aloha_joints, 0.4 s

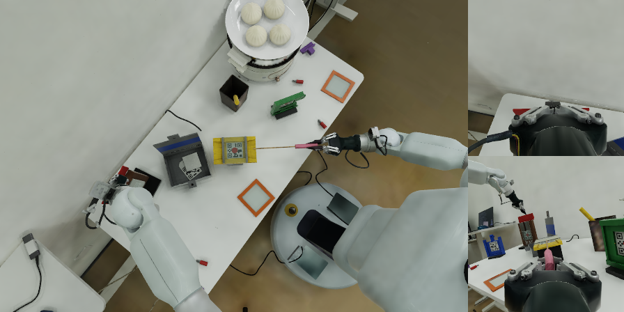R joints -97 54 23 92 43 29 -37, 336 -187 104, 77 63 -3, 61 -75 -26, 16. L joints -27 -55 75 -51 -123 33 -31, 805 351 245, 61 11 -78, 18 -98 0, 0. Camera 434 161 1176, 10 -13 -99, -80 -60 0
[-0.479, -0.961, 1.304, -0.884, -2.144, 0.573, -0.536, 0.00, -1.694, 0.945, 0.398, 1.603, 0.750, 0.503, -0.654, 0.18]

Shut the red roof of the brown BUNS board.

[-0.500, -0.872, 1.381, -1.071, -2.177, 0.427, -0.577, 0.00, -1.694, 0.945, 0.398, 1.603, 0.750, 0.503, -0.654, 0.00]
